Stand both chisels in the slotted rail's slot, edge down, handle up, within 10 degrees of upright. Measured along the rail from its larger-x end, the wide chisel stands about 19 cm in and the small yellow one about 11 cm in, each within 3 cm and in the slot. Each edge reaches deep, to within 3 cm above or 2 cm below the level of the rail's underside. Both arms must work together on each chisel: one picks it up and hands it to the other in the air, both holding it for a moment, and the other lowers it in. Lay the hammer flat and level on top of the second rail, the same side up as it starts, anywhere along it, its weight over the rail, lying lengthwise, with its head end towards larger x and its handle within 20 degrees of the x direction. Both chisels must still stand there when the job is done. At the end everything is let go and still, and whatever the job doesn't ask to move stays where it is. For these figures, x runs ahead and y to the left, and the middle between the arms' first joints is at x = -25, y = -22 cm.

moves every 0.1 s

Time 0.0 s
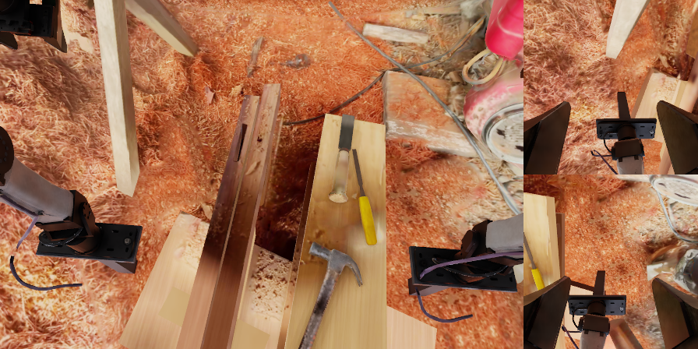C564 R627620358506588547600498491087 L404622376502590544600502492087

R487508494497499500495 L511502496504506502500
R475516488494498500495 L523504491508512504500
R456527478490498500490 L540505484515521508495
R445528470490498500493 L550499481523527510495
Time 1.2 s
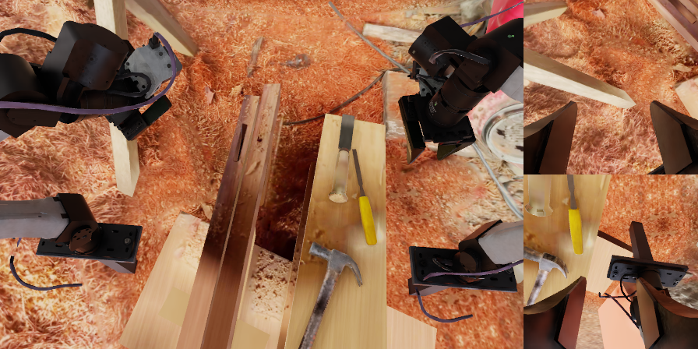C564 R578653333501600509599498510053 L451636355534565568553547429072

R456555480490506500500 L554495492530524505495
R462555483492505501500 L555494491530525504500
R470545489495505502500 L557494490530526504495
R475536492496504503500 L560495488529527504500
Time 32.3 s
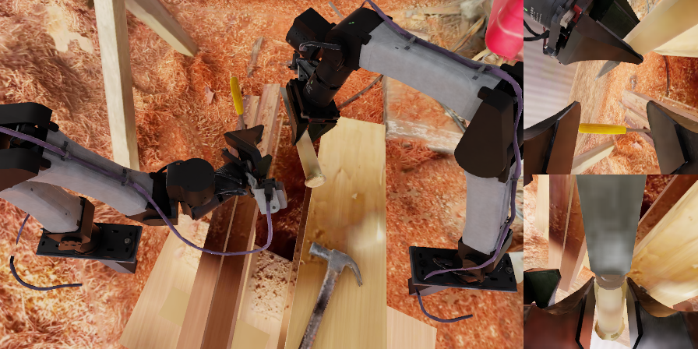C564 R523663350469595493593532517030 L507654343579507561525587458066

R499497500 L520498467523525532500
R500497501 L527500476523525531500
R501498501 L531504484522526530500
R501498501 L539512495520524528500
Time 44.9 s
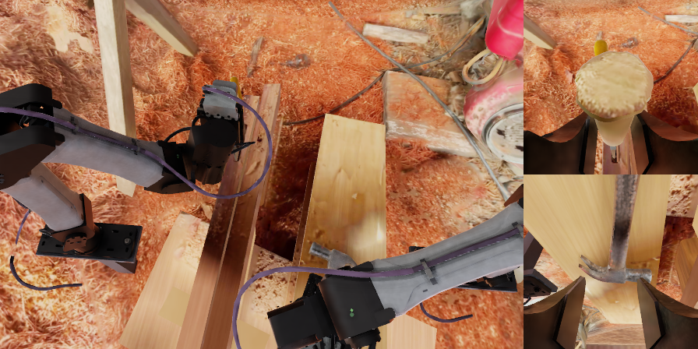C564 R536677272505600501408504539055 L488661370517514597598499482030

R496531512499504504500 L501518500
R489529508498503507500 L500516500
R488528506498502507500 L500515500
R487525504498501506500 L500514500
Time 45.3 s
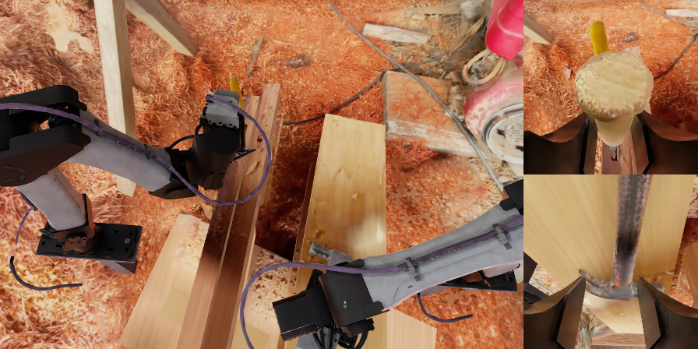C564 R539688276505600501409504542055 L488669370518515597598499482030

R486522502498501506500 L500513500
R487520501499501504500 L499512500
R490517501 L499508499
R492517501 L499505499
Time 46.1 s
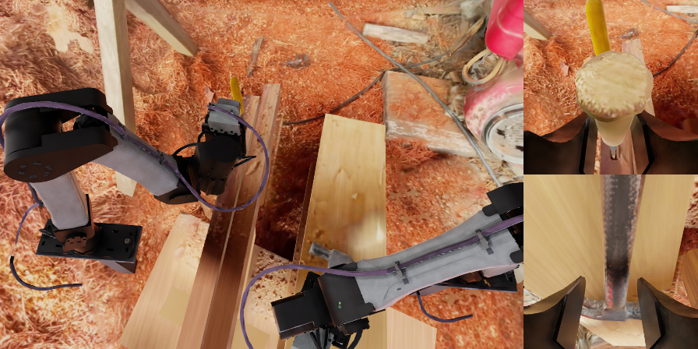C564 R537694275502600500409501543055 L489674370518514597598499482030

R495510502 L499507499
R496508502 L499505499
R497508502 L498505499
R497508502 L498505498
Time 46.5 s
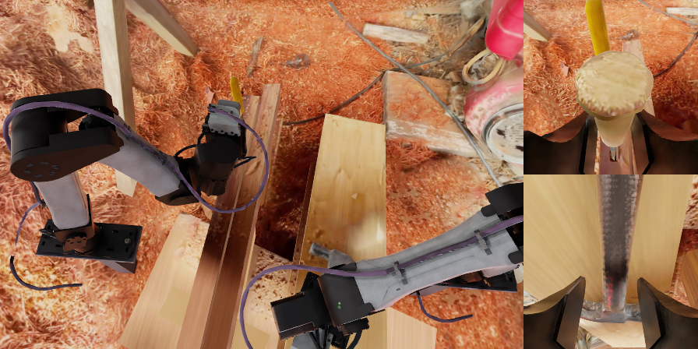C564 R537695275501600500409501543055 L489675370518513597598499482030

R497508503 L498505498
R498506503 L498505498
R498503502 L498505498
L498505499
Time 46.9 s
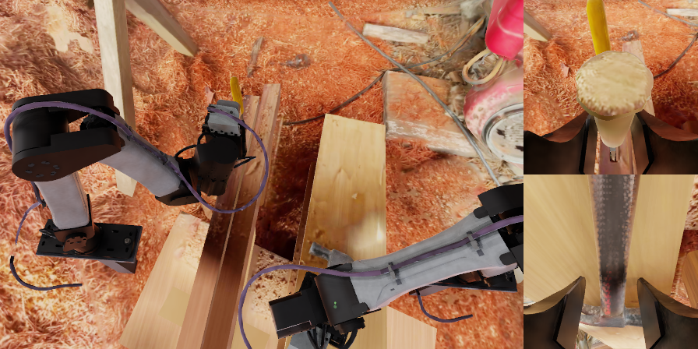C564 R536696276502600500410501543055 L489675370518513598598498482030

L498505499
L498504499
L498504499
L498504499
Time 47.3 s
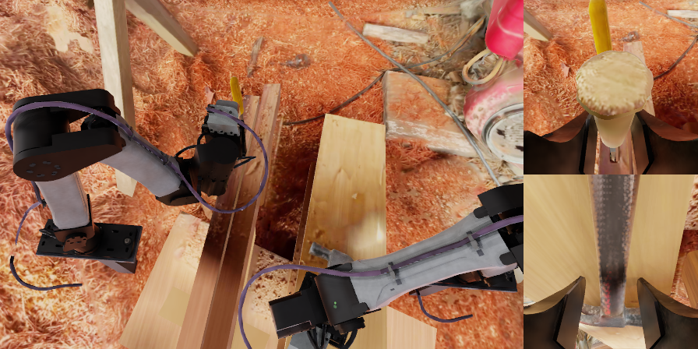C564 R536696276502600500410501543055 L488675370517512598599497483030

L498504499
L499504499
L499504499
L499504499
L499504499
L499504499
L499504499
L499503499
L499501499
R499501500500500501460 L499501499499500503538
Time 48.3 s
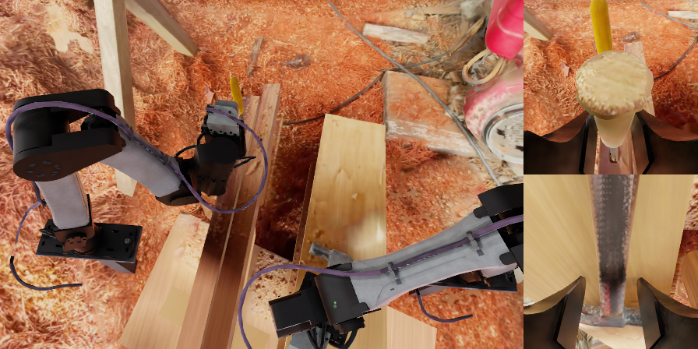C564 R536697276501600500410501543047 L488675370516513598599497484031

R499501500500500501460 L499501499499500502538
R502501499500500499460 L500500499499501502533
R503501498500500499473 L503494500
R503501499500500499473 L504492501
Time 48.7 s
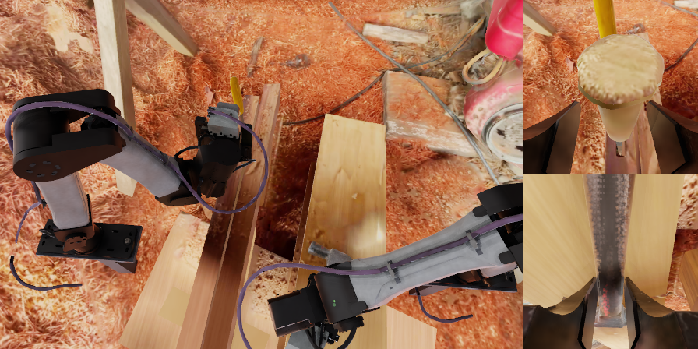C564 R535697276500600501410500543028 L487678370516516598599501484066

R503501499500500499473 L504491501502501497500
R503501499 L504491501502501497500
R503487499 L502487489502500497500
R503475499 L500483477501500497500
R491468503500498499490 L493476467501501497500
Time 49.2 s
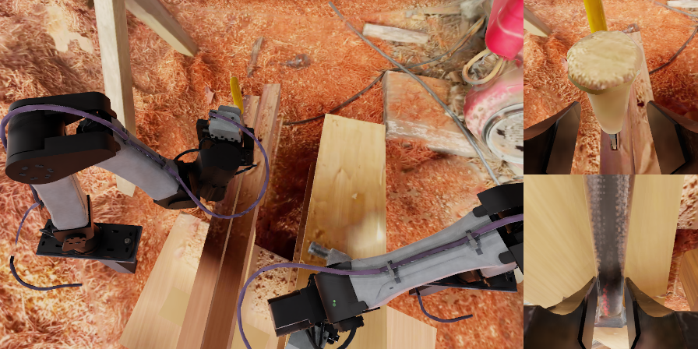C564 R536696276501600501410501543028 L489675365520515597598500480066

R479461506500496499490 L484472465501500498500
R470458509500494501490 L477476470501498500500
R460465512499493503490 L473475482501500502500
R461473515500492501490 L469473493501502504500
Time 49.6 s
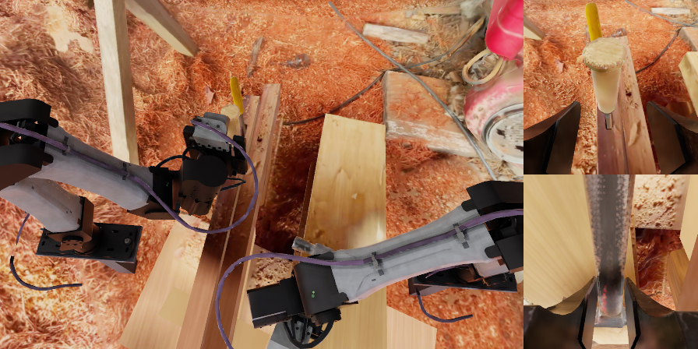C564 R527692278500600499408501540028 L487666356525513596597496476066

R463480516500491499490 L467470499501504504500
R462483516501490500490 L471466501500507505500
R461480515500490501490 L474469502500510506500
R460477514500490502490 L474473503500510509500
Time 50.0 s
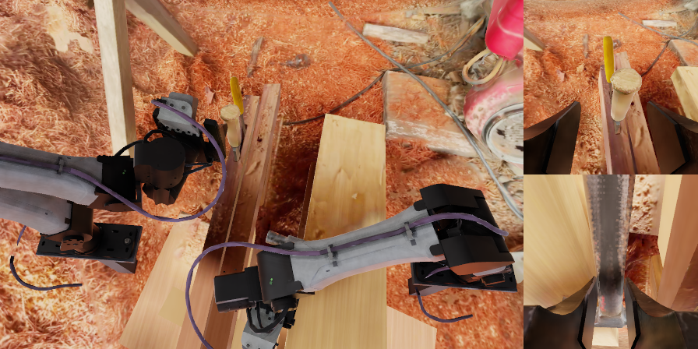C564 R515695283503600500406503534028 L478652355530511595595490471066

R457476514500490502490 L477479501500511510500
R458476515500490502490 L479483500499511511500
R461476515500490501490 L483483500499511510500
R476474511500492501490 L490489500499509508500
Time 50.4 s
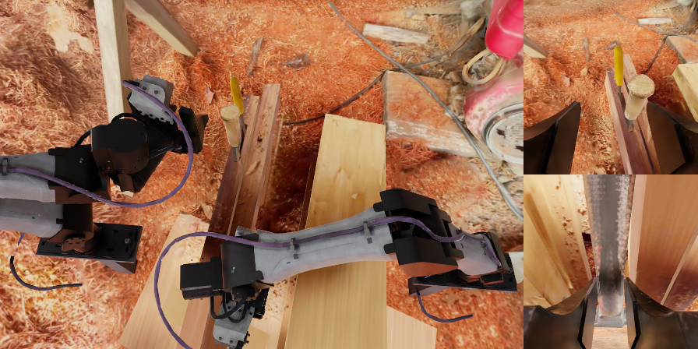C564 R499698287502600499403502525028 L469643356538512592592494462066

R482475510500493501490 L495487499500507506500
R486476508501494500490 L497488499500506505500
R482477508501495501490 L496485500500505503500
R481478508500495503490 L496481501501504500500
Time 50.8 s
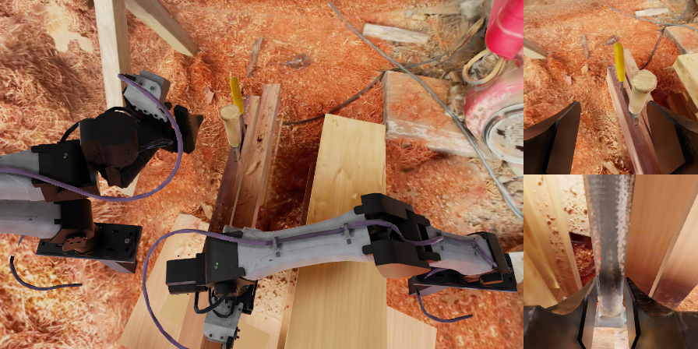C564 R493700289503600499402503520028 L467642356542515589590498457066

R486475507500496502490 L497482501501503500500
R492474506500497502490 L499486501
R494474504500498503490 L500487502
R497475503500499503490 L500487502
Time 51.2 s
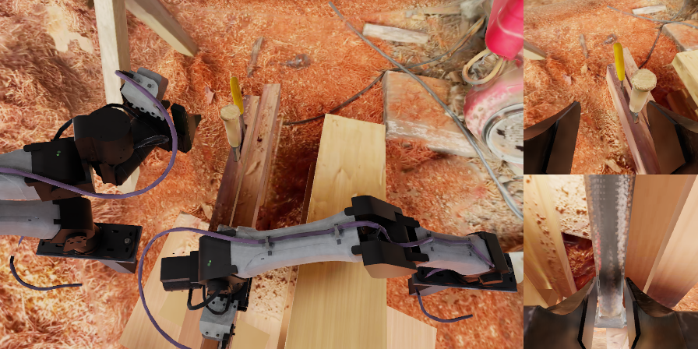C564 R491702290504600499402504517028 L467642356544516588590500455066

R497478503500499503490 L499486502
R497481503500500503490 L500486502
R497482503501500503490 L500485502502500497500
R496482502501500503490 L500487502502500497500
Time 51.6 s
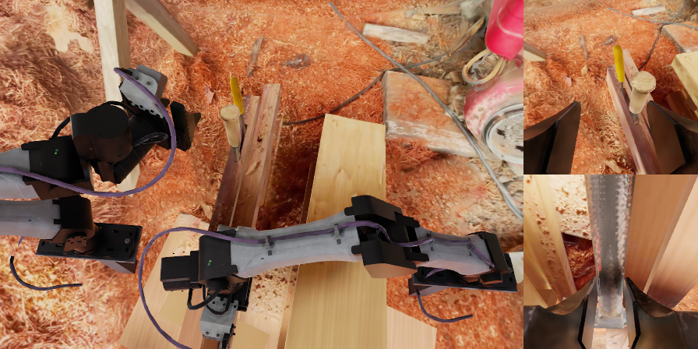C564 R491702290504600499402504517028 L467640356544515588589499455066

R496482502501500503490 L499492501
R496482502501500503490 L500496501
R496482502501500503490 L501498500
R496482502501500503490 L501498500
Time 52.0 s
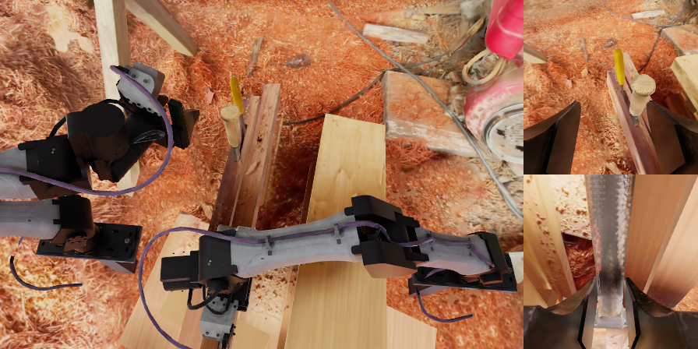C564 R491702290504600499402504517028 L466639356544514588589499455066

R496482502501500503490 L501498500
R496482502501500503490 L501498500
R496482502500500503490
R497483502500500503490
R497483502
R497484502
R497485502
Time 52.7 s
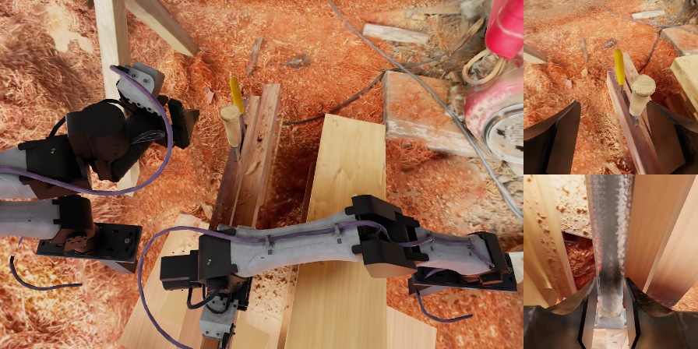C564 R491702290504600499402504517028 L466639356544514588589499455066

R497486501500500503490
R497488501
R497491500
R498496500
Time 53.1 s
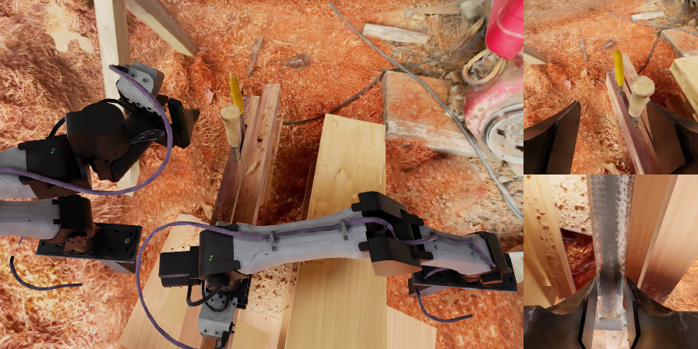C564 R490698291502600499402502517028 L467638356545514588589499455066

hold
R500503500
R500503500
R500503500
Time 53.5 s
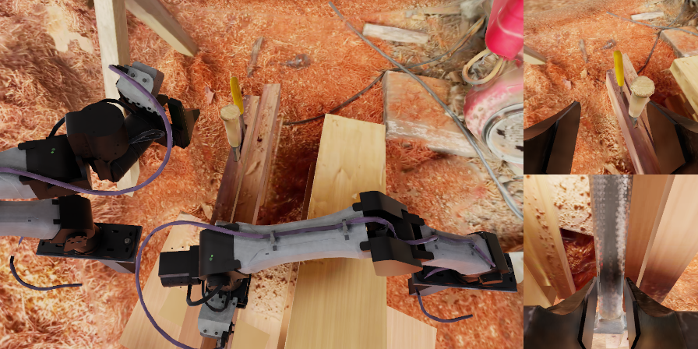C564 R490697291501600499402501517028 L467638356545514588589498455066

R500503500
R500503500
R500503500
R500503500
R500503500
R500503500
R498507500
R496511501
R495514501
R494517501
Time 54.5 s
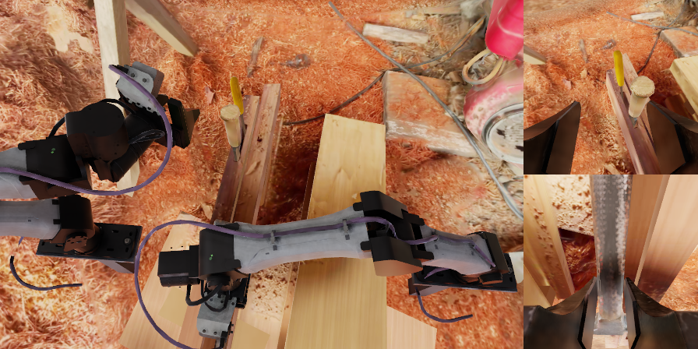C564 R490697291500600499402501517028 L467638356545514588589498455066

R495520501
R496524501
R496528502
R496532502501500497490
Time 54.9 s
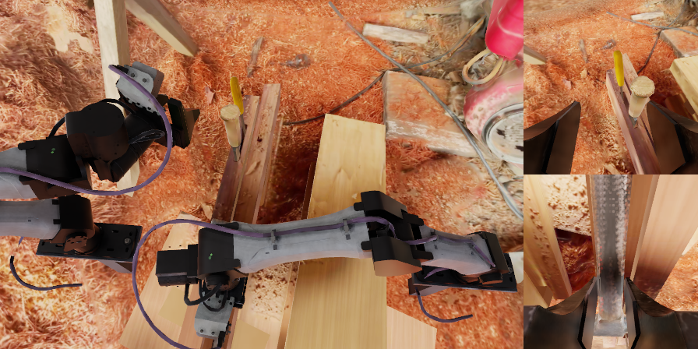C564 R488696291498600499401499517028 L467638356545514588589498455066

R497531502501500497490
R499530501501500497490
R500528501501501497490
R500527501501501497490
R500527501501501497490
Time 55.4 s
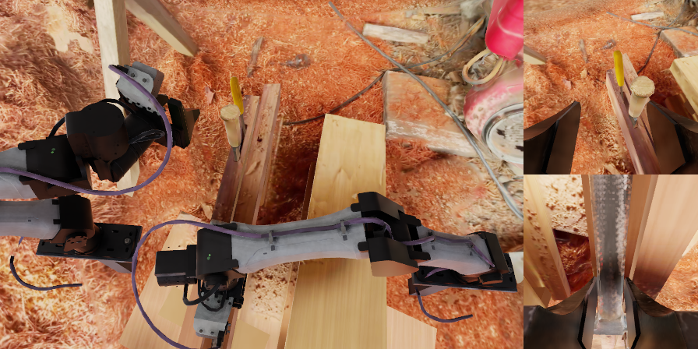C564 R488698291499600499401499516028 L467638356545514588589498455066

R500527501501500497490
R500524501
R500517500
R500507500
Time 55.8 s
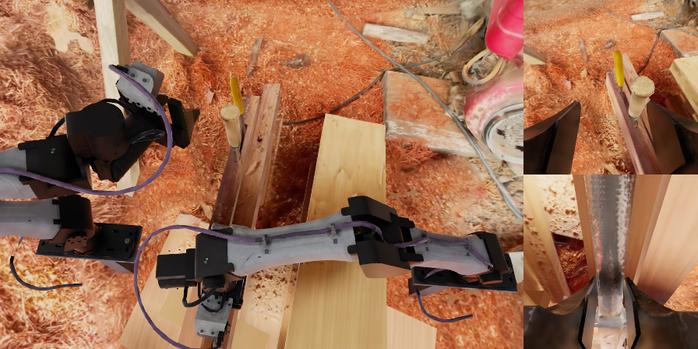C564 R488703291501600499401501516028 L467638356545514588589498455066

R500505500
R500505500
R500505500
R500504500
R500504500
R500504500
R500504500
R500504500
R501504500
R501504500
R502504500500500499525
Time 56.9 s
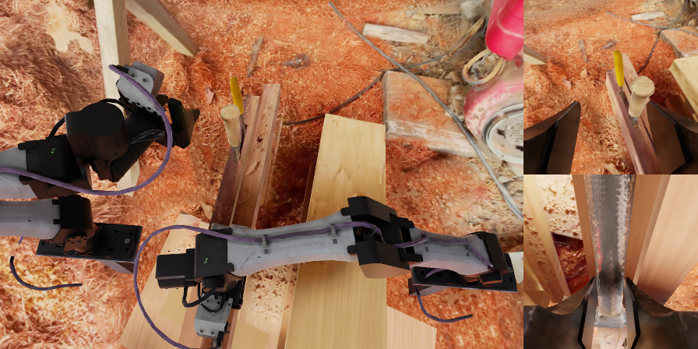C564 R488703291501600500401501516028 L467638356545514588589498455066

R502504500500500499525
R502504500500500499523
R505503497498500497500
R506504497498500497500
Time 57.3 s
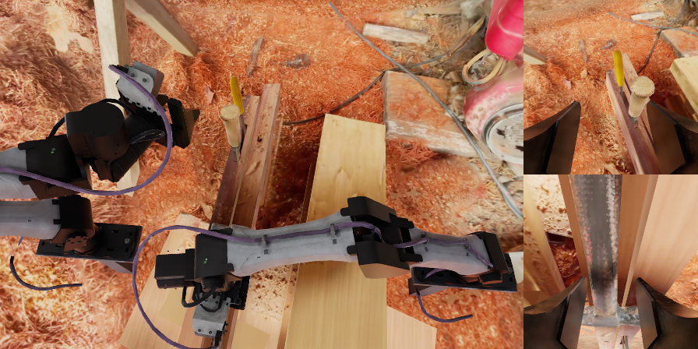C564 R486703292499600501401498517051 L467638356545514588589498455066

R506503497498500497500
R506503497498500497500
R506489498498500497500
R506475498498500497500
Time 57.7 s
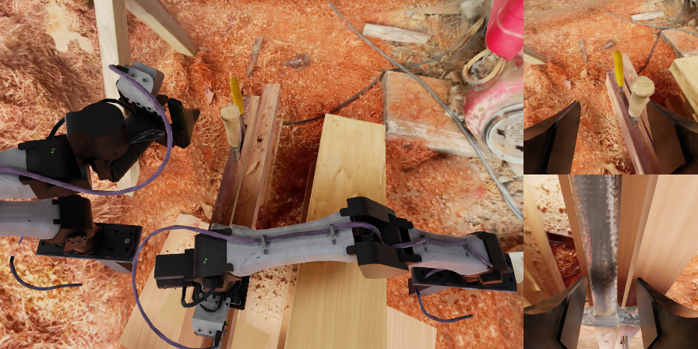C564 R486703292499600501401499517051 L467638356545514588589498455066

R515454497
R525435496
R538429495
R544420494
